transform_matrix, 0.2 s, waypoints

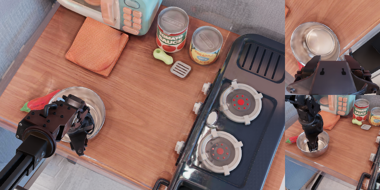R 212 42 89, 13 11 -99, -70 -70 -17, 42. Camera 38 -182 854, 35 18 -92, 45 -89 0
matrix: 0.704 -0.698 0.135 0.212 -0.710 -0.695 0.108 0.042 0.018 -0.171 -0.985 0.089; gripper: 0.042

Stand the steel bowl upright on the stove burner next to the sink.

matrix: 0.681 -0.720 0.134 0.209 -0.732 -0.672 0.111 0.035 0.010 -0.174 -0.985 0.084; gripper: 0.040
